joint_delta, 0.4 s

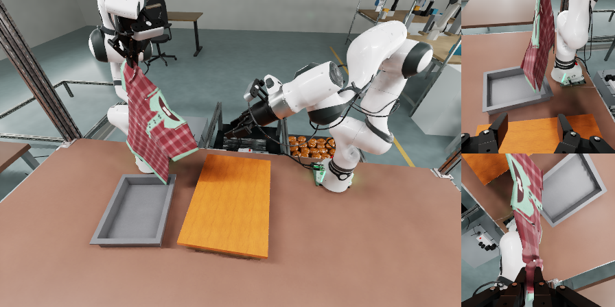R joints -1 -12 38 -60 -2 30 -26, 182 -337 688, -19 -33 -93, 87 -49 0, 12. L joints -38 -22 -17 -126 -56 132 71, 236 -19 495, -12 -77 -63, -99 15 0, 64. Camera 825 57 937, -73 -9 -68, -13 99 0

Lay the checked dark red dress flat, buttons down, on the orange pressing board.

R500500500500500503500489 L496508500506489507512501
